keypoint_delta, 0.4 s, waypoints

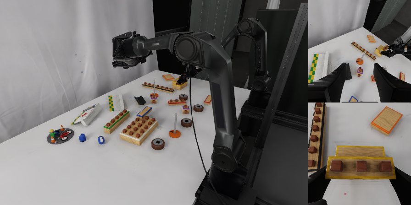R 190 437 1145, -56 71 43, 60 0 80, 95. L -80 222 801, 10 42 90, 95 -32 4, 48. Camera 497, 0 47 88, 100 0 0

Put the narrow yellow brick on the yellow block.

R500506501525500533476500467 L500500500505498500496501500
